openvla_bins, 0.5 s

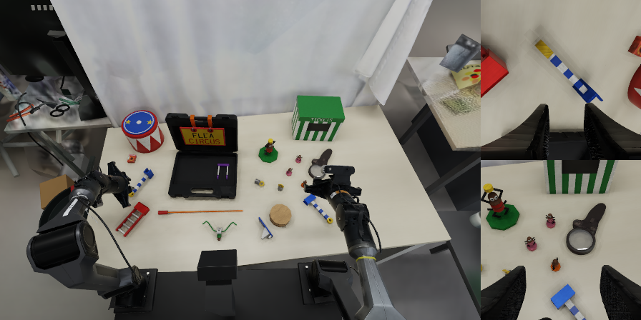R 277 68 816, 4 -29 96, 100 6 -3, 59. L -413 92 929, 4 11 99, -39 -91 12, 29. Camera 950, 0 -54 -84

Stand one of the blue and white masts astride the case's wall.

128 127 128 129 128 129 155 121 127 147 119 137 55 77
